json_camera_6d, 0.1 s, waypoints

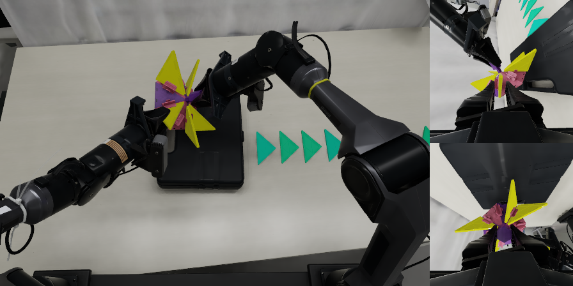R -33 -102 686, -65 24 72, -15 89 -42, 26. L -108 -52 645, 52 -53 67, -12 74 67, 22. Camera 762, 4 -44 -90
{"right": {"position": [-0.033, -0.102, 0.686], "rotation": [0.747, 0.383, 0.543, -0.149, 0.893, -0.424], "gripper": 0.026}, "left": {"position": [-0.108, -0.052, 0.645], "rotation": [0.847, 0.424, -0.320, -0.116, 0.735, 0.668], "gripper": 0.022}}

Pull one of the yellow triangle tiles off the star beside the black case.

{"right": {"position": [-0.034, -0.101, 0.686], "rotation": [0.742, 0.384, 0.549, -0.145, 0.893, -0.427], "gripper": 0.000}, "left": {"position": [-0.105, -0.055, 0.650], "rotation": [0.848, 0.423, -0.320, -0.114, 0.734, 0.669], "gripper": 0.000}}
